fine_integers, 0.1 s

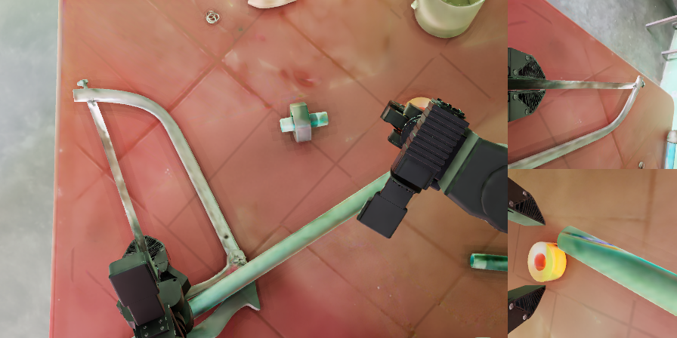R 349 -309 54, 22 -38 -90, 86 50 0, 73. L 377 119 43, 74 -9 -67, -11 -99 0, 14. Camera 198 42 971, 22 -12 -97, -47 -88 0
34914,-30894,5393,13590,23651,-3214,7320,37740,11928,4314,28215,-1541,12557,1393

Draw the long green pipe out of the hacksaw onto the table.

34165,-27158,9617,15625,24332,-1387,5528,37738,11938,4304,28214,-1545,12556,0
